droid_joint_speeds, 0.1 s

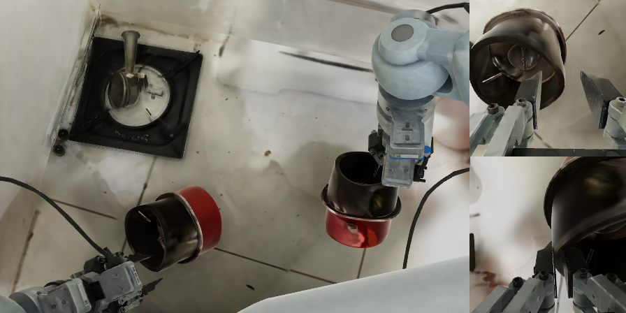R joints -7 42 -67 93 -20 22 -74, 281 -244 152, -32 -7 -94, 29 94 -17, 8. L joints 96 -41 -17 -107 7 3 40, 219 160 148, 21 -61 -76, -97 -21 -10, 36. Camera 105 53 1209, 24 -5 -97, -20 -98 0

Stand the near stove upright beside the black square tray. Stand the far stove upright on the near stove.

[0.25, -0.17, -0.31, 0.68, -0.48, -0.60, 0.11, 1.00, 0.17, -0.01, -0.06, 0.23, 0.27, -0.90, -0.42, 0.63]
